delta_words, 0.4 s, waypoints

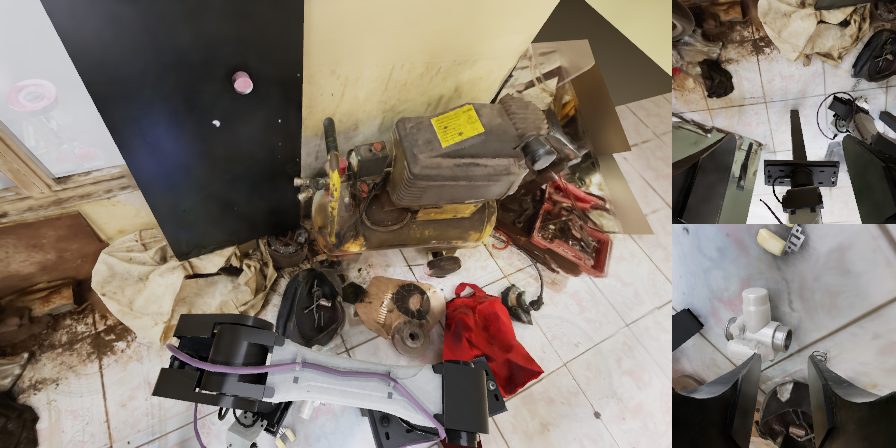R 7 905 19, 21 92 -33, -87 33 36, 38. L -332 245 145, -13 88 45, 96 0 28, 87. Camera 1014, 13 87 47, 99 -14 0

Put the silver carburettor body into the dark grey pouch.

R right 34 down 16 near 21 tipnear 3 ccw 2 tipright 5 open 1 L right 0
